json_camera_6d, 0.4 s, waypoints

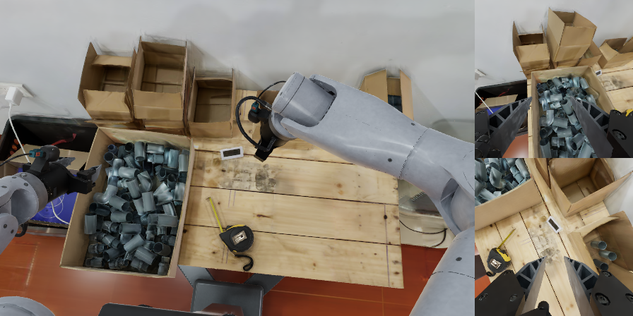R 64 -35 831, -21 23 95, 50 -81 30, 27. L -335 18 752, 20 -30 93, 96 24 -13, 65. Camera 942, 0 -35 -94
{"right": {"position": [0.064, -0.035, 0.831], "rotation": [-0.838, -0.543, -0.055, 0.504, -0.809, 0.302], "gripper": 0.027}, "left": {"position": [-0.335, 0.018, 0.752], "rotation": [0.187, -0.922, -0.339, 0.961, 0.244, -0.132], "gripper": 0.065}}

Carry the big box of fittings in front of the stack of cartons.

{"right": {"position": [-0.017, 0.029, 0.812], "rotation": [-0.544, -0.837, 0.053, 0.827, -0.525, 0.202], "gripper": 0.028}, "left": {"position": [-0.358, 0.049, 0.775], "rotation": [0.167, -0.970, -0.174, 0.974, 0.189, -0.124], "gripper": 0.053}}
